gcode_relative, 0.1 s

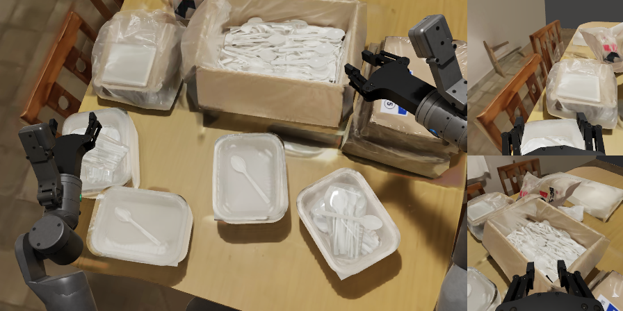R 445 -305 291, 87 32 -38, 35 -94 0, 31. L 569 218 183, 95 -16 -26, -16 -99 0, 72. Camera 141 -48 916, 33 -2 -94, -30 -95 -9

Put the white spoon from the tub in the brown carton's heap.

T1 G91 G1 X-9.3 Y6.6 Z-8.1 A-1.5 B2.1 C1.8 S21.2
